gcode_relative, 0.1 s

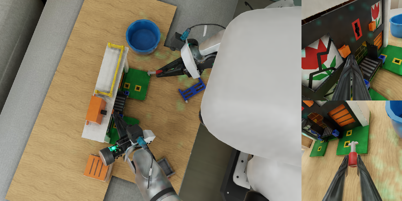R 259 -112 59, 77 49 -41, 24 -81 -53, 12. L 329 41 100, 75 -66 -9, -65 -71 -26, 0. Camera 202 130 955, 6 -17 -98, -94 -34 0

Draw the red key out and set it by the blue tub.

T1 G91 G1 X-1.4 Y-4.3 Z-3.6 A-2.7 B-0.3 C0.1 S0.0
